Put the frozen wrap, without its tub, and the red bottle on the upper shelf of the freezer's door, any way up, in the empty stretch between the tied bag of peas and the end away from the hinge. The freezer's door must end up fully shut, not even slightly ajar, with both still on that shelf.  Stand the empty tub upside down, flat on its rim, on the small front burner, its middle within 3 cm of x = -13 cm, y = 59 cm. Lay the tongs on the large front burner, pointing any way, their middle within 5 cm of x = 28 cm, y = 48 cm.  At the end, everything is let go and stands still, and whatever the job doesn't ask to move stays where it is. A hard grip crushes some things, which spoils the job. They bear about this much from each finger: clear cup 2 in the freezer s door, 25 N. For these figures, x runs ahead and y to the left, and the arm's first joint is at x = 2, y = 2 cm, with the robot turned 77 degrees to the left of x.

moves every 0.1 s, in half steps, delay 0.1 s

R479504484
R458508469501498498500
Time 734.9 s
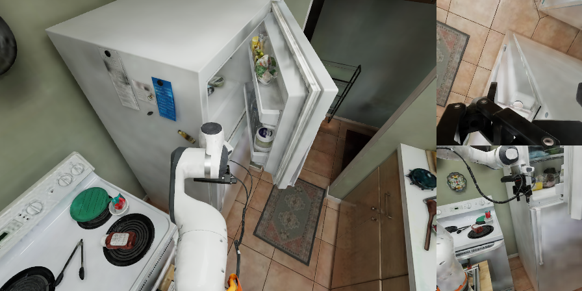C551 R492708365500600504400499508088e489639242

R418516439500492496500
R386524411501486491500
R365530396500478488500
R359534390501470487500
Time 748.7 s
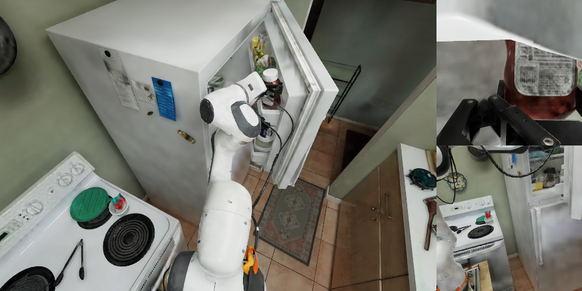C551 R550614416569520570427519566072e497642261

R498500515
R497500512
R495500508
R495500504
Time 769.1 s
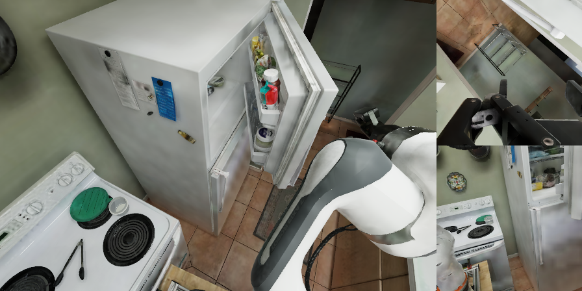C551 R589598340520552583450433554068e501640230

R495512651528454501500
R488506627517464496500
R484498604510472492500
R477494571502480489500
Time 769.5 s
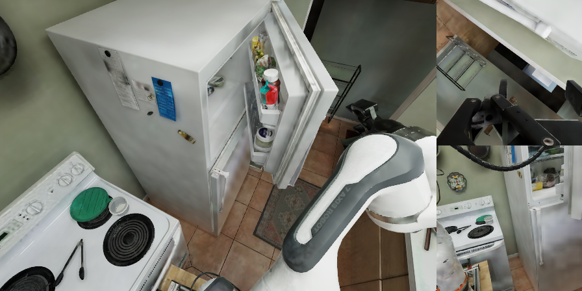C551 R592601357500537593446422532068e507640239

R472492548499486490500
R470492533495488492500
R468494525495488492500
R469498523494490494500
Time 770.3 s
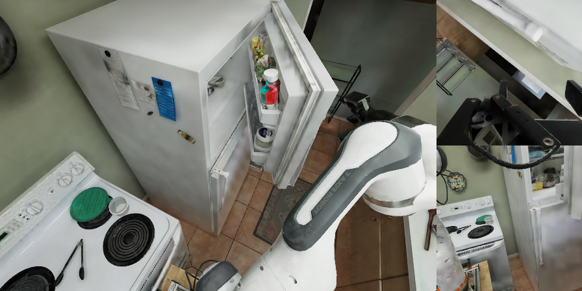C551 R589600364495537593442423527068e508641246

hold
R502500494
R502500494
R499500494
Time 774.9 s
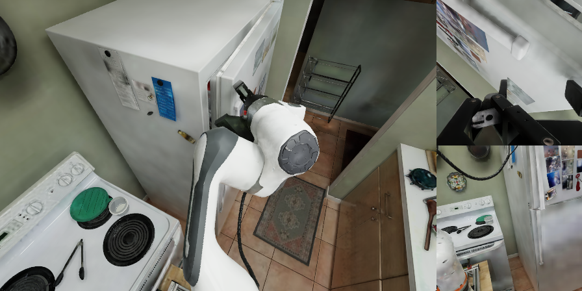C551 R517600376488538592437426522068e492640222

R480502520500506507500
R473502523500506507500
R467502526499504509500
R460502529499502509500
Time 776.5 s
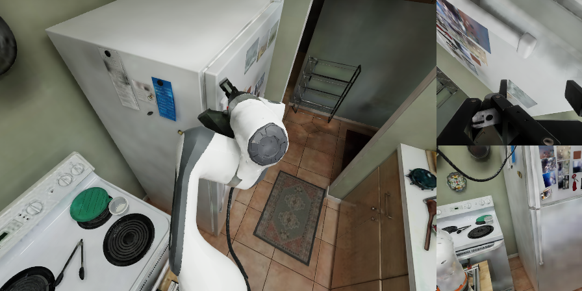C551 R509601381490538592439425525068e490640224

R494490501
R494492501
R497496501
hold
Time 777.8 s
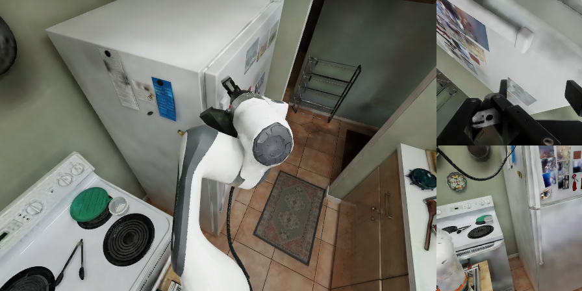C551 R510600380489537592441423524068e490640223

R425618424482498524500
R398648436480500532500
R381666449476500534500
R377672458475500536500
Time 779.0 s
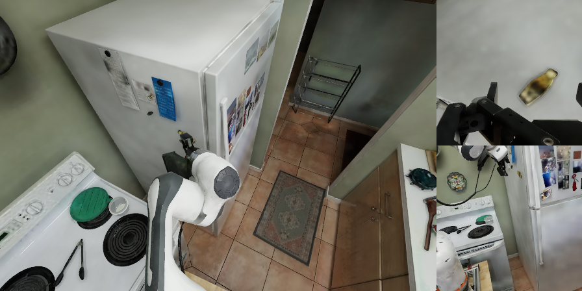C551 R464658365456558569479419555088e488646205

R399658481459498543500
R398660485454498542500
R399660491452496543500
R398660493450496542500
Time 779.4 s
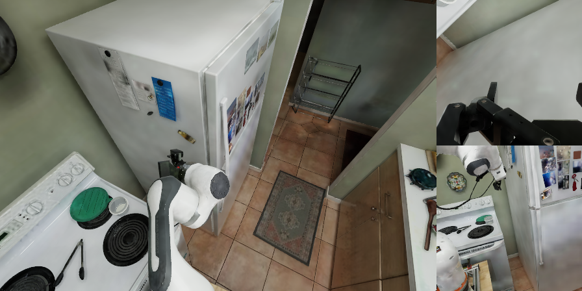C551 R446679362440559554493429570088e491644209

R399660491450494542500
R398658490448492541500
R399656488452492538500
R399656488454494535500
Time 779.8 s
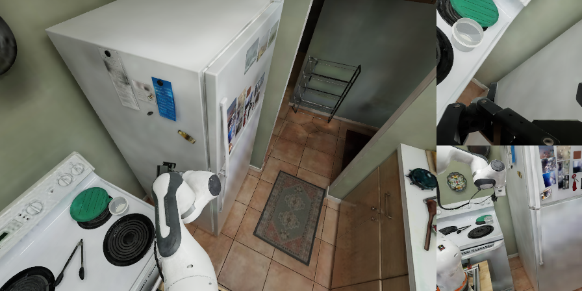C551 R429701360425556536504449586088e493640222

R397656487458496533500
R395656486459498531500
R395654486461500528500
R393652487465500525500
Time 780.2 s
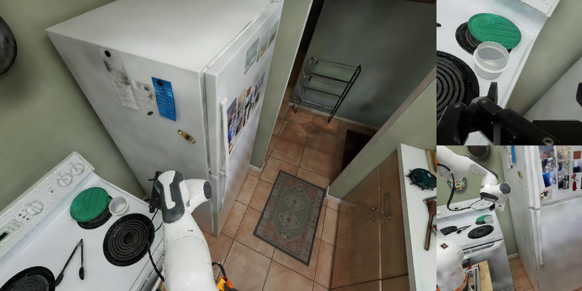C551 R412723358415547523509471595088e490639241

R389650489467502522500
R386650490468504520500
R397636492472506515500
R409622495475506513500
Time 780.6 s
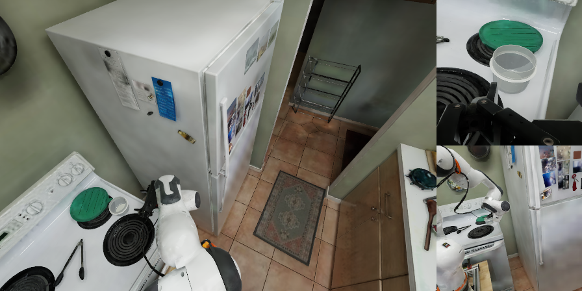C551 R395744355409539516513489599088e484642259

R434592499483504508500
R454566502488504504500
R477538502493504503500
R492518502
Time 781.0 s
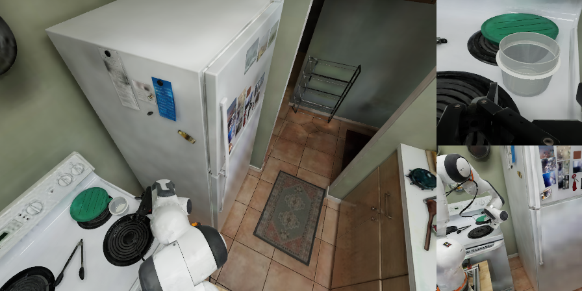C551 R384758354408536514515499599088e478648272

R501506498
R506502494
R505502492
R506504490
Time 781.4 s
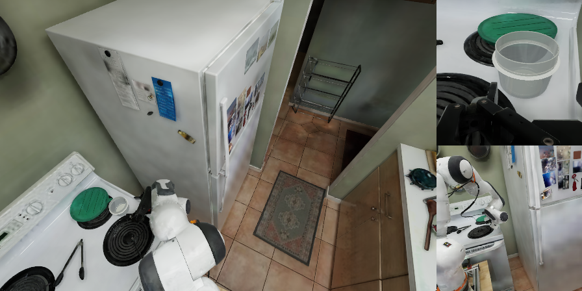C551 R383759355407535515516500599088e477649274

R506504490
R508504491
R510504492
R510502495
R509500496
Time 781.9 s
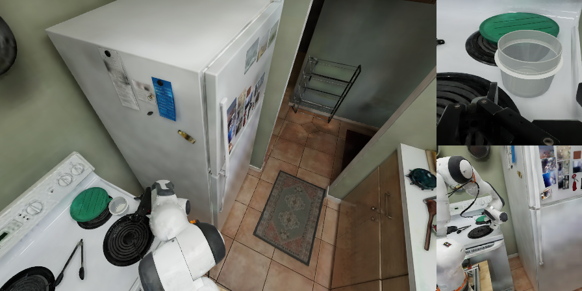C551 R383760354407535515516500599088e477649274

R506498499
R504496500
R503496499
R500496500
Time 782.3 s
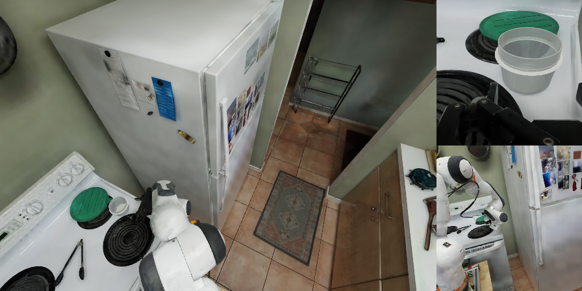C551 R383760354408535515516500599088e477649274

hold
hold
hold
hold
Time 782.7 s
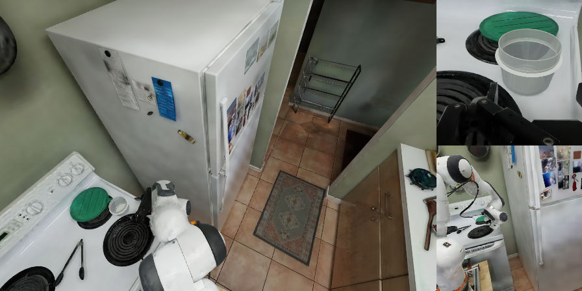C551 R384759354408535515516499599088e477648273

hold
R486510503499500497500
R472520503
R451528510
R434534515499498497500
R425538521
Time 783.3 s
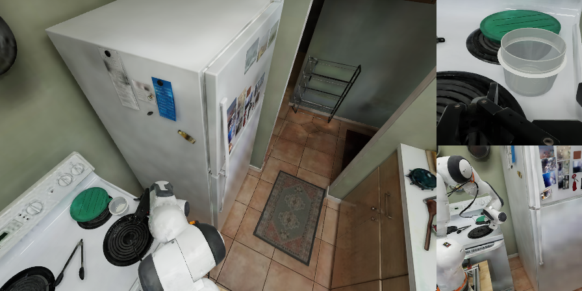C551 R381760353408536515517500599088e476649274

R422540526
R423540529
R426538531
R431536530
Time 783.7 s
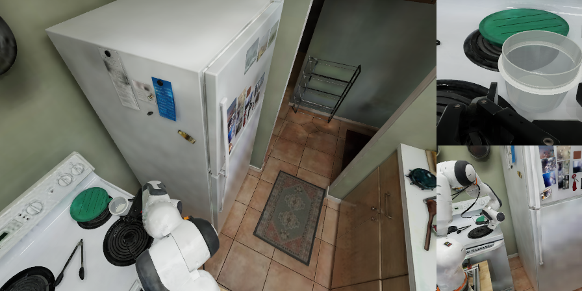C551 R372763354408537515516500599088e473652278

R438534527
R449530525
R460526522
R469522519503500499460
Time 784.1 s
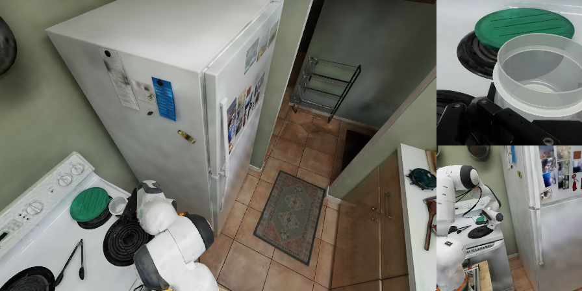C551 R366766356408537514516501599088e469656282

R475518517503500499460
R480516513503500499460
R483516513501500498460
R484516511501500498460
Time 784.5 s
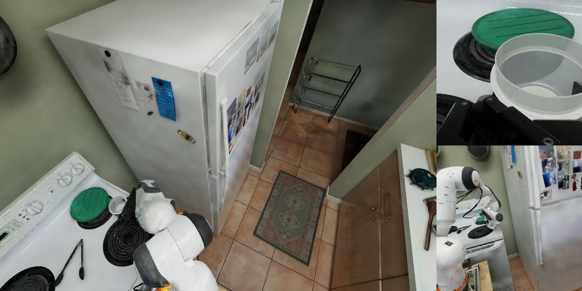C551 R364766357408537515516500599080e469657283

R485516509501500498460
R491490504
R498464496
R495436466523484501490
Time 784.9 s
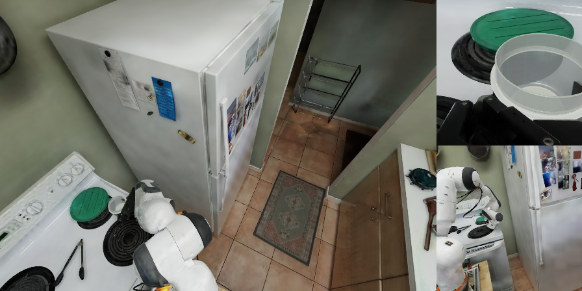C551 R363766357408537515516500599080e468657283

R493412439544470502490
R492410408566454504490
R495420381577446506490
R497436366583442507490
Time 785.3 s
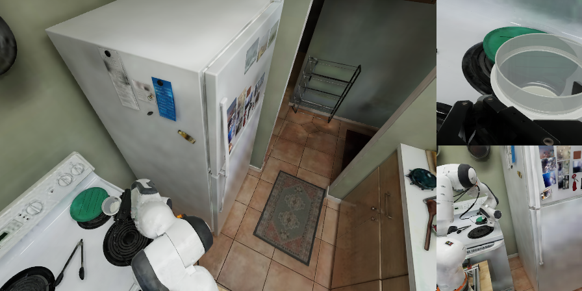C551 R360757352406533511504478597080e469653279

R499448360586440509490
R498454357587440512490
R497454354587442515490
R495454350588442518490
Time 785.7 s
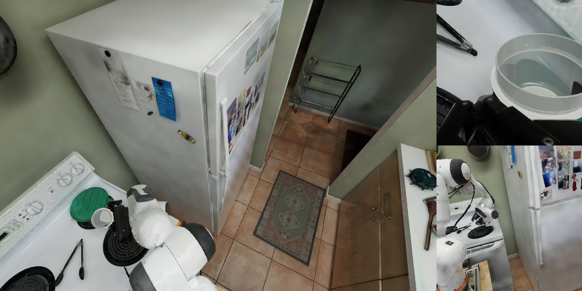C551 R357750335404527498481439577080e471649272

R494454348590444519490
R492456344590444522490
R493458342589444523490
R493460339590446526490
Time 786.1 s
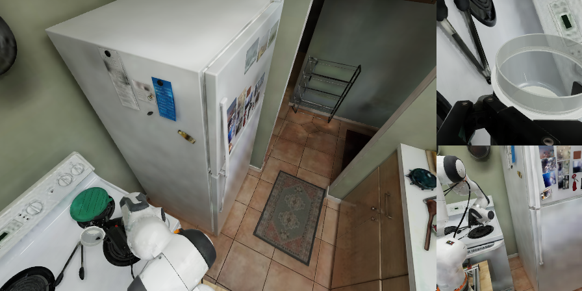C551 R352745315404522483473411536079e472646266

R493462339590446526490
R492464337588446529490
R493466335590446530490
R494472333587446534490
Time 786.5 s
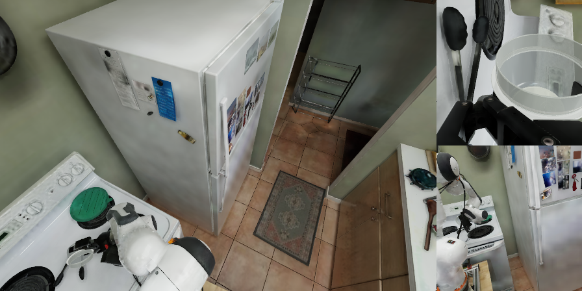C551 R348741293407520469483402487080e473644260

R495476331586446536490
R498484331584444539490
R500490332582444542490
R502498336580444546490
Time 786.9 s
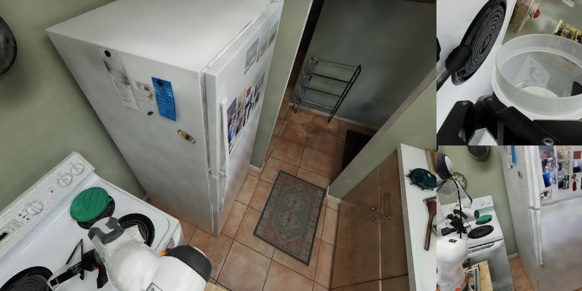C551 R343738269413521455508416446080e473643254

R503504338577444546490
R504512344573444546490
R503520348567446547490
R502530357561448546490
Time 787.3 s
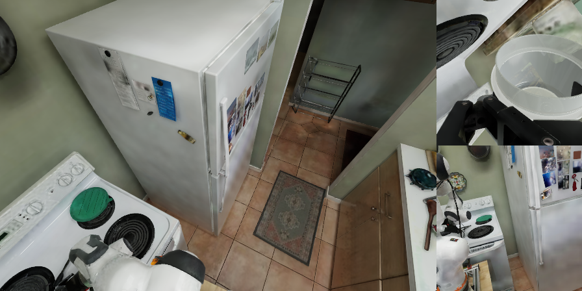C551 R341738245422522441542447426080e471643251

R500538365557448545490
R496542375550450544490
R492544381547452542490
R487550404537460535490
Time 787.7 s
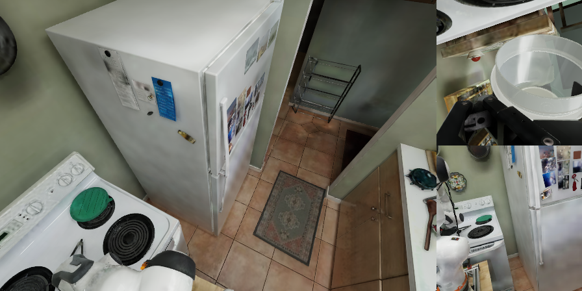C551 R342743224433524430567480429080e467644251

R482554423528468527490
R483556452517480518490
R482556472510488511490
R486548489504492505490
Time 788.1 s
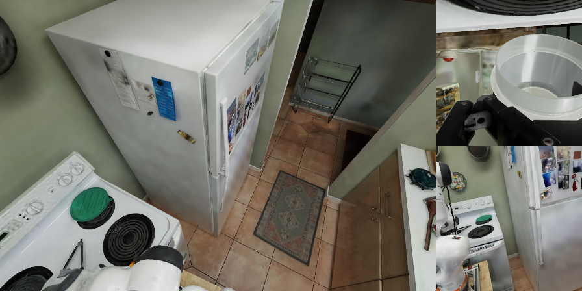C551 R340750213440526424578497437080e460647255

R489540495502494504490
R492526497502494504490
R496518500502494504490
R497510501502494504490
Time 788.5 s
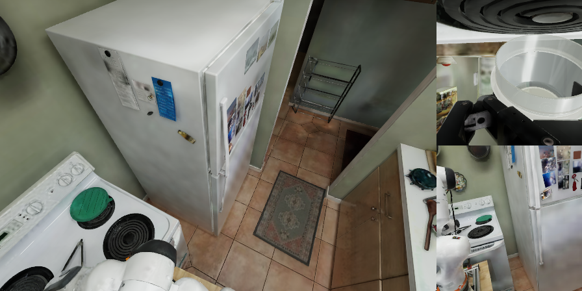C551 R339756211440526424578498438080e456651259

R499504502503496502490
R502504501503496502490
R502504501503496502490
R502504501503496502490
R502504501503496502490
R503504499503496502490
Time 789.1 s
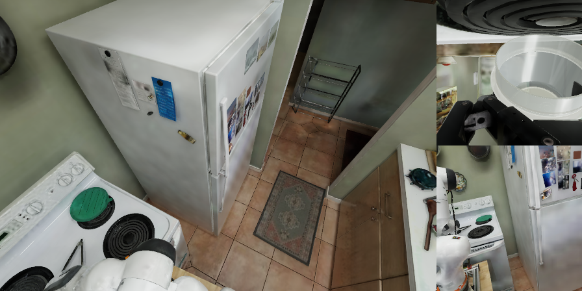C551 R338757211440525424579499438080e455651259

R502504501
R502504501
R502504501
R502504501
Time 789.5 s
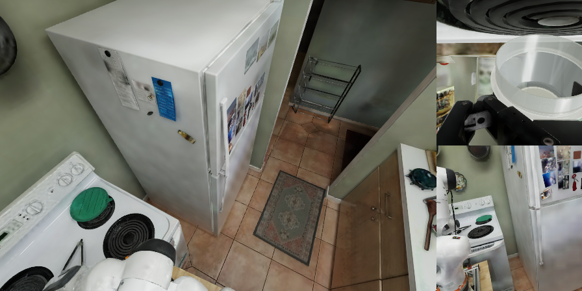C551 R338757211441526423579500439080e455651259

R502504501
R502504501
R507504504
R509504508
R515504517
R521504523
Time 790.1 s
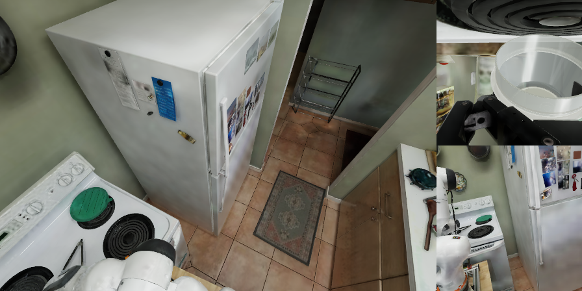C551 R338757212441526423580501439080e455651259

R529504530501500498514
R534504536501500498508
R538496538501500498508
R539482536
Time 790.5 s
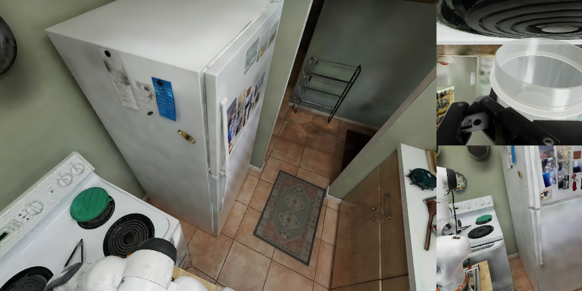C551 R340758215442526423580501440086e455651260

R543444537
R550416541
R550404555510492504500
R550402567523484505500
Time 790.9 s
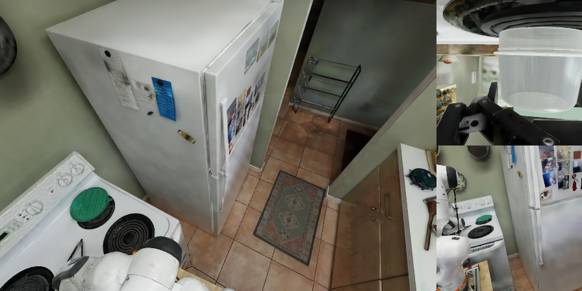C551 R343755222442526423580502440088e458650260

R535428579541474507500
R520456584551466509500
R501474593557462507500
R485486602558462506500
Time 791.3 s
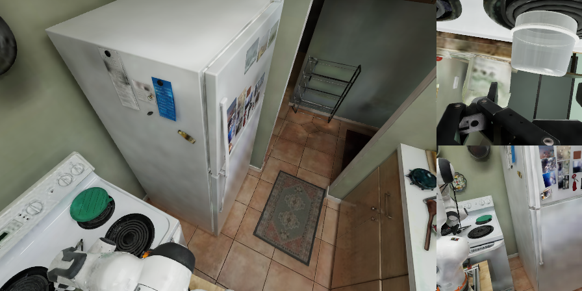C551 R348748234452540422588518455088e466645256

R472492615560466502500
R463496623561468501500
R456496630560470498500
R450496632559472497500
